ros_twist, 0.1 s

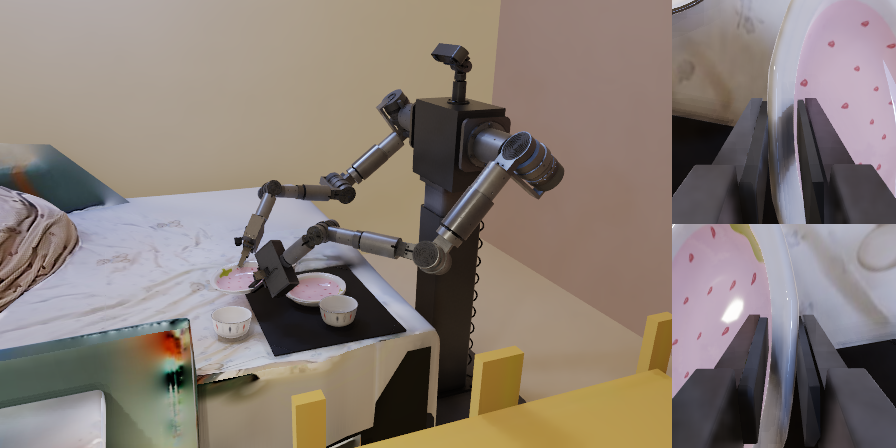R 708 -139 100, 53 49 -69, -15 -75 -64, 10. L 707 47 97, 52 -50 -69, 16 -74 65, 9. Camera 1038 1674 905, -32 -88 -34, -94 35 0

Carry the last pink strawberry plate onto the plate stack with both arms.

right_twist: {linear: {x: -0.041, y: 0.010, z: 0.021}, angular: {x: 0.03, y: 0.01, z: 0.06}}
right_gripper: {position: 0.000}
left_twist: {linear: {x: -0.054, y: 0.013, z: 0.022}, angular: {x: 0.05, y: -0.04, z: 0.10}}
left_gripper: {position: 0.000}
